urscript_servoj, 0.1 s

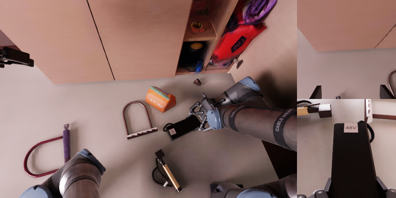R joints -78 -103 -138 -40 133 -107, 327 -208 23, -28 63 -72, 91 41 0, 65. L joints -44 -53 -111 -86 69 41, 373 384 408, 47 -2 -88, 1 -100 3, 88. Camera 72 -8 754, 48 2 -88, 1 -100 -1
servoj([-1.3561, -1.8023, -2.4059, -0.7048, 2.3178, -1.8666]) # right
rq_move(65) # right
servoj([-0.7751, -0.9192, -1.9442, -1.5026, 1.2118, 0.7084]) # left
rq_move(0) # left

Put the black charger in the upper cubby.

servoj([-1.3563, -1.7452, -2.3935, -0.7734, 2.3174, -1.8679]) # right
rq_move(180) # right
